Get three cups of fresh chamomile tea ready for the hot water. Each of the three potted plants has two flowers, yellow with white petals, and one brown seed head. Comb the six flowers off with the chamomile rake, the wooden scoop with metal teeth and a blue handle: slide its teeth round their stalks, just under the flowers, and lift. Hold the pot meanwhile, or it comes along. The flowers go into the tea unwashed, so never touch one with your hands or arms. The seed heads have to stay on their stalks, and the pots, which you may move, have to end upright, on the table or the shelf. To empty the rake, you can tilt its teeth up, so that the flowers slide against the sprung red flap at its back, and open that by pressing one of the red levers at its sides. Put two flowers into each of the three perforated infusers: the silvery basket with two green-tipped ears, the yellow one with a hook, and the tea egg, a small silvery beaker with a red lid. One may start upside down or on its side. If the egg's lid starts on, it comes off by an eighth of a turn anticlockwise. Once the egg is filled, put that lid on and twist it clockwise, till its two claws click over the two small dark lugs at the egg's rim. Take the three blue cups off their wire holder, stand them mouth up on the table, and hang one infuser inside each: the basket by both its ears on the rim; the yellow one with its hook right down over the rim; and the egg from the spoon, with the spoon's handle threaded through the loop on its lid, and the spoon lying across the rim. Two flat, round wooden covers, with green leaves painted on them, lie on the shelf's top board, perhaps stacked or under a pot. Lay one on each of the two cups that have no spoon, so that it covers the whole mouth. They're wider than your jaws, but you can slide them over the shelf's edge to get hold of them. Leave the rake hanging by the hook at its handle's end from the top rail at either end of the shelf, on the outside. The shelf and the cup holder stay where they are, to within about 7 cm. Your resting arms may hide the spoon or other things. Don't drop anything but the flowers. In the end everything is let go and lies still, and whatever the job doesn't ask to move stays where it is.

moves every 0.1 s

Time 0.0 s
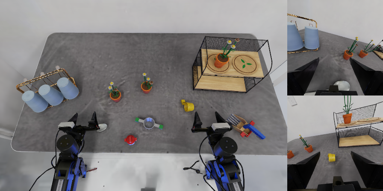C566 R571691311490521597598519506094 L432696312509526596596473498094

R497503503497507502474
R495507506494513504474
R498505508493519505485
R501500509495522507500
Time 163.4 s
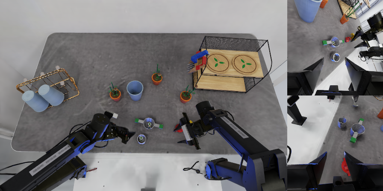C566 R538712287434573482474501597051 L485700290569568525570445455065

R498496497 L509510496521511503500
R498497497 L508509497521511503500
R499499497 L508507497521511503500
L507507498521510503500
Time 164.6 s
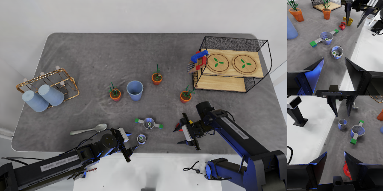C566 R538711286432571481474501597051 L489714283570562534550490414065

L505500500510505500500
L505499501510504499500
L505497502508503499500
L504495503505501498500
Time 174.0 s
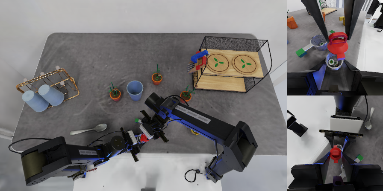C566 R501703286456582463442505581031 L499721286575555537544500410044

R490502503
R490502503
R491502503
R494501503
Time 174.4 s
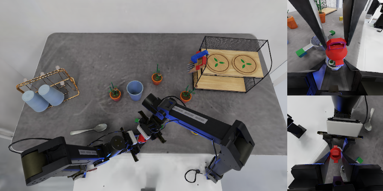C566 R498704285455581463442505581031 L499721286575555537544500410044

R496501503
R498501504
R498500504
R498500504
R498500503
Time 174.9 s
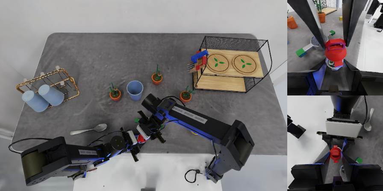C566 R498704285455582464442504581031 L499721286575555537544500410044

R498500503
R499500502
hold
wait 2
R499503500
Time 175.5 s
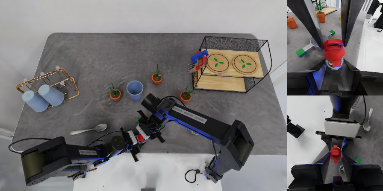C566 R498704286455582465442503581031 L499721286575555537544500410044

R498506499498501501490
R498507498
R499507496497501502490
R498506496496502503490
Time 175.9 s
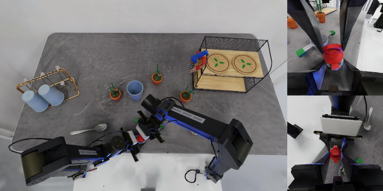C566 R497707286454581464443504582031 L499721286575555537544500410044

R498505496496502502490
R498502496498501502490
R499501497
R500500497
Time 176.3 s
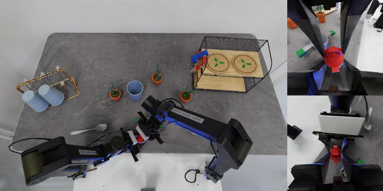C566 R496708286452580464444504583031 L499721286575555537544500410044

R500499497
R500499497
R501499497
R500499498
hold
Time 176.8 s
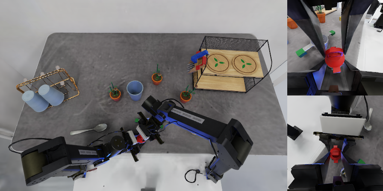C566 R496708285452579463444504583031 L499721286575555537544500410044

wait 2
R501502500501500498490
R501503500503500496490
R501505501503500497490
R501506502
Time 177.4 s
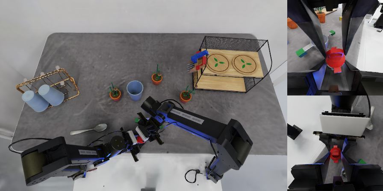C566 R496708285453581464444504583031 L499721286575555537544500410044

R500507502
R500509502
R501509502
R501509501
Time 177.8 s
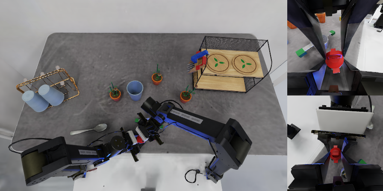C566 R496710285453581465444503583031 L499721286575555537544500410044

R501507500
R500500500500500500490
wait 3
R500502500500506500490
R500502500500513500490
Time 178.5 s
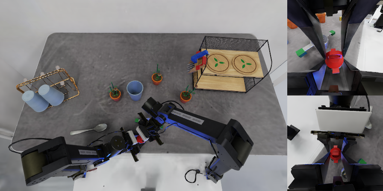C566 R496710285450580467448503585031 L499721286575555537544500410044

R500502500500517499490
R500502500499518499490
R500502499499519499490
R500502499499519499490
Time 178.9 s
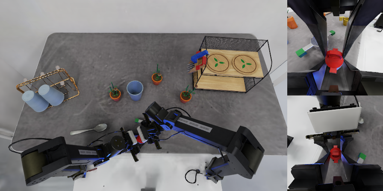C566 R496710285444580479468502595031 L499721286575555537544500410044

R500503499499518499490
R500502500499518499490
R500502500499519499490
R500502500499519499490
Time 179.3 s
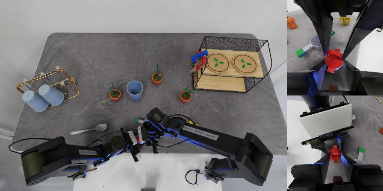C566 R496710285441580492490502599031 L499721286575555537544500410044

R500502500499519499490
R500502500499519499490
R500502500499512500490
R500502500499506500490
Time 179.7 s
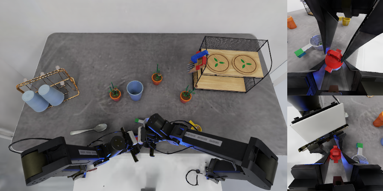C566 R496710285440580502507502600031 L500721285575555536543500410044

R500502500500503500490
R501502500
R501502500
R501502500
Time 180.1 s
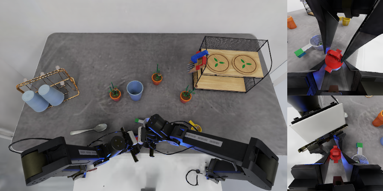C566 R496710285440580503508502600031 L500721285575555536543500410043

R500502501
R500500500500500500490
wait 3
R500500500500498500514
R500500500500496500512
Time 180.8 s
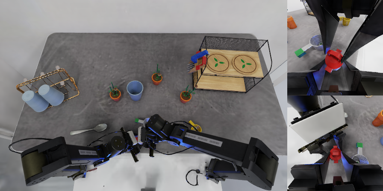C566 R496710284440580502507503600036 L499721286575555537545500410043

R500500499500496500510
R499498500501497501500
R509482501 L501500499
R519468502 L501500499
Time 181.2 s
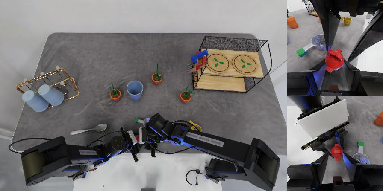C566 R499708284441580501506503600041 L499721286574555538545500411043

R520455514501498501488 L501500498
R516451527501498500488 L501500497
R508451535501498500493 L501500498
R503453535501497500500
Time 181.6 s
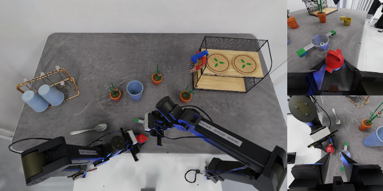C566 R503690295440580501506504600030 L499721286574555538545500411043

R489467529501496500500
R478480523502495500500
R472487520502495500500
R481489513502496501500
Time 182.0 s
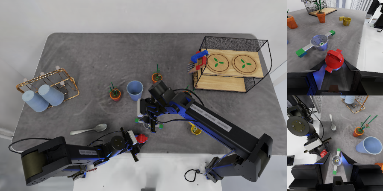C566 R495683304440580499503504600030 L499721286575555537545500410043

R478493510502496501500
R471497510501495501500
R463499512502495502500
R475498509502497502500
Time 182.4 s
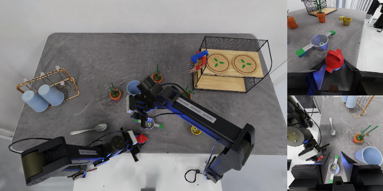C566 R485683307440580495498504600030 L499721286575555537545500410043

R474499507502497502500
R468501508502496502500
R462505509502496502500
R475503507502497501500
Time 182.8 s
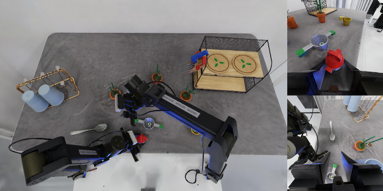C566 R474685309440580493493504600030 L499721286575555537545500410043

R475505504502498502500
R470509502502497502500
R464514502502496502500
R476509503503498501500
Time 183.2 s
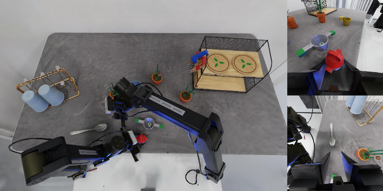C566 R463691308440579490489504599030 L499721286575555537545500410043

R478510501503498502500
R475514499503498502500
R469521496503497502500
R479514498
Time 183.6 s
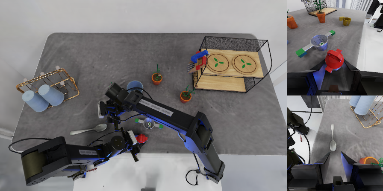C566 R455698305440579488486504599030 L499721286575555537545500410043

R480513498503499502500
R476516497503499502500
R474522496503498502500
R481516496502498501500
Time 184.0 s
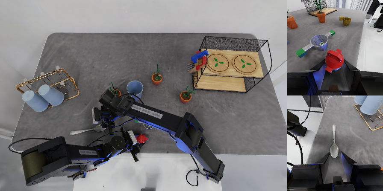C566 R447705302440579487483503599030 L499721286575555537545500410043

R483511499502499502500
R483508501503499502500
R485510501503499502500
R488509499
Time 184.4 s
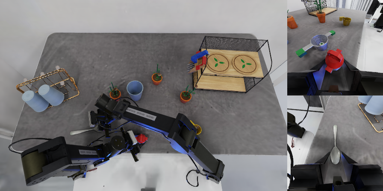C566 R443710300440578487482503598030 L499721286575555537545500410043

R489506500
R490505503
R491504503
R492504503
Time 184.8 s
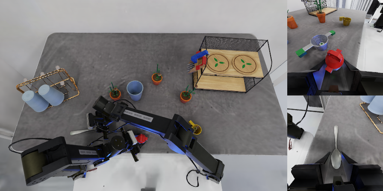C566 R440712299439578487482503598030 L499721286575555537545500410043

R492503502502499501500
R492504503
R495502503
R497501503
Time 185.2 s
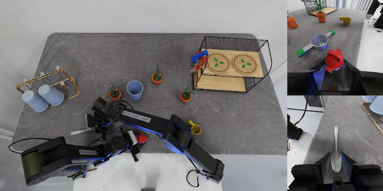C566 R438714299439578486481503598030 L499721286575555537545500410043

R497499503
R497499504
R498499504
R498499504
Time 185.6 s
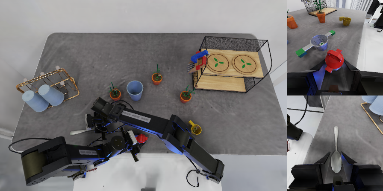C566 R438714299439578486481502598030 L499721286575555537545500410043

R499500503
R499500503
R500500502
hold
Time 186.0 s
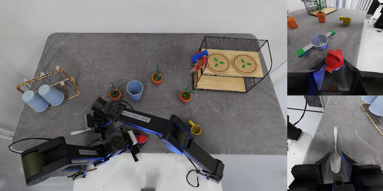C566 R438714299439578487481501598030 L499721286575555537545500410043

hold
hold
hold
R493507499
R488513498
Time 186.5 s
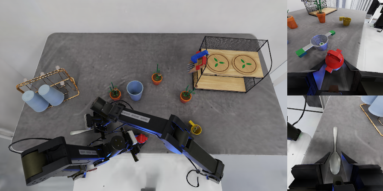C566 R436715300439578488481501598030 L499721286575555537545500410043

R487515497500501500500
R488511496
R489506498
R491504499
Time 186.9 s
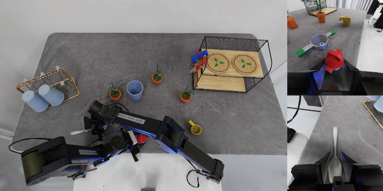C566 R433720299439578488481500598030 L499721286575555537545500410043

R493505498
R493505498
R493505497
R494505498
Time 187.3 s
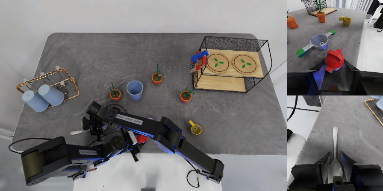C566 R431722298439578488481500598030 L499721286575555537545500410043

R495503498
R496501499
R497499499
hold
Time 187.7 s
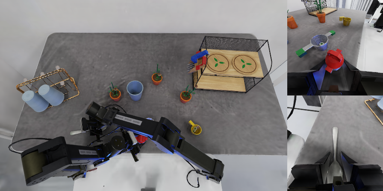C566 R430722298438578488481500598030 L499721286575555537545500410043

hold
hold
hold
hold
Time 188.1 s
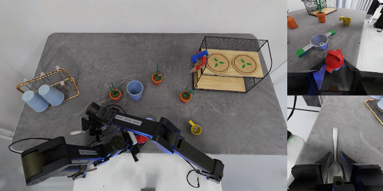C566 R429722298438578488481500598030 L499721286575555537545500410043

hold
hold
R500500500500501500470
R500501500500501500470
R500501500500500500483
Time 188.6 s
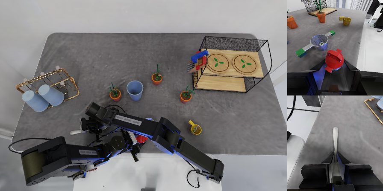C566 R429722298438578488482500598008 L499721286575555537545500410043

R500500500500500500492
R500500500500500500492
R501500500500500500492
hold
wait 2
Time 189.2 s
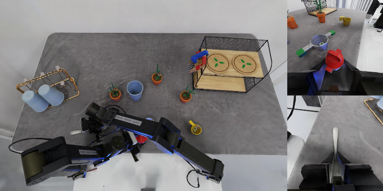C566 R429722298438578489482500598008 L499721286575555537545500410043

hold
R507485502
R513470504
R526458510
R535454515
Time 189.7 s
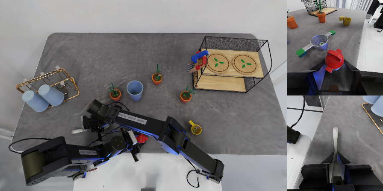C566 R436713299439579488482501598008 L499721286575555537545500410043

R541458518
R542460516500500502492
R543461512
R543461510
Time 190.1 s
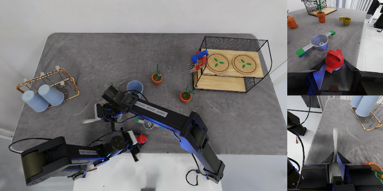C566 R453698307438578490485501599008 L499721286575555537545500410043

R539468505499499501492
R536475501
R534479500498500501492
R535480498
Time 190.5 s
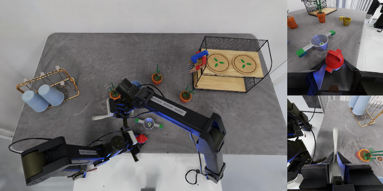C566 R467690307439578489485502599008 L499721286575555537545500410043

R535481496499500502492
R536482496499501501492
R535484494
R536486492498500501492
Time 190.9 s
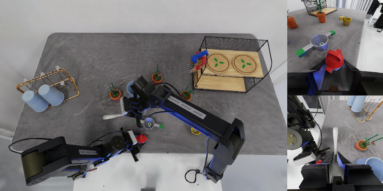C566 R481685306439578490487503599008 L499721286575555537545500410043

R536487492498500501492
R536487491498501501492
R536487491
R536487491499500501492
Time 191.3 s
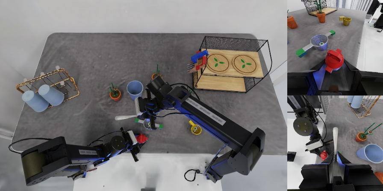C566 R495682304439578490490505599008 L499721286575555537545500410043

R537487491499501501492
R537487490498501501492
R537487490
R536489489498500501492
